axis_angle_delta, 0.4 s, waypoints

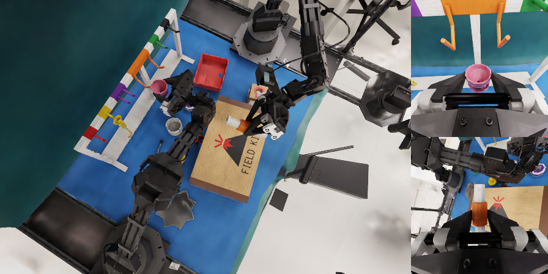R -126 -23 261, 44 63 -64, 33 -78 -53, 31. L 205 -52 123, 97 1 -25, 0 -100 -3, 56. Camera -118 201 891, 12 -22 -97, -87 -49 0

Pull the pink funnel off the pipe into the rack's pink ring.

right position: 0.0 0.0 0.0; rotation: 0.76 0.64 0.04 0.1; gripper: 1.9
left position: 0.0 0.0 -0.3; rotation: 0.93 0.08 0.37 0.3; gripper: 4.5
